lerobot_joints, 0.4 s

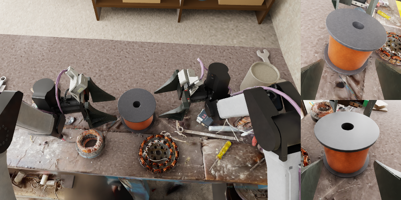R joints 14 132 69 55 -84 -15, 400 -35 87, -14 99 -1, 98 14 12, 86. L joints -3 124 49 71 77 -7, 385 121 87, 17 -99 -1, -97 -17 19, 86. Camera 1 -10 715, 55 1 -84, 1 -100 0
{"right_j1.pos": 14.1, "right_j2.pos": 132.0, "right_j3.pos": 68.7, "right_j4.pos": 55.2, "right_j5.pos": -83.9, "right_j6.pos": -14.5, "right_grip.pos": 99, "left_j1.pos": -3.3, "left_j2.pos": 123.9, "left_j3.pos": 49.3, "left_j4.pos": 70.7, "left_j5.pos": 77.1, "left_j6.pos": -7.0, "left_grip.pos": 99}

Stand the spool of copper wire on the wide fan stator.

{"right_j1.pos": 14.0, "right_j2.pos": 132.1, "right_j3.pos": 67.5, "right_j4.pos": 55.0, "right_j5.pos": -83.6, "right_j6.pos": -15.4, "right_grip.pos": 100, "left_j1.pos": -3.2, "left_j2.pos": 125.2, "left_j3.pos": 49.4, "left_j4.pos": 70.7, "left_j5.pos": 78.2, "left_j6.pos": -7.2, "left_grip.pos": 100}
